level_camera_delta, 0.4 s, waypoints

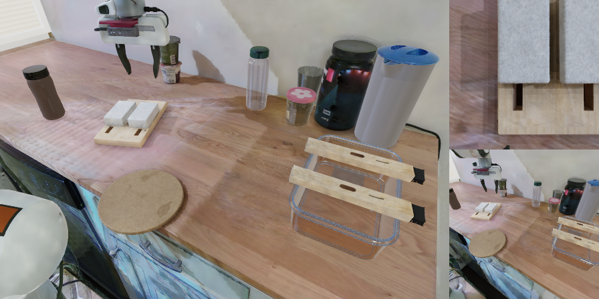R -265 340 845, -1 100 0, -99 -1 15, 79. Camera 468, -1 62 79, 100 1 0

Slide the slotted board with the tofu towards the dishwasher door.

R502553522500500500501
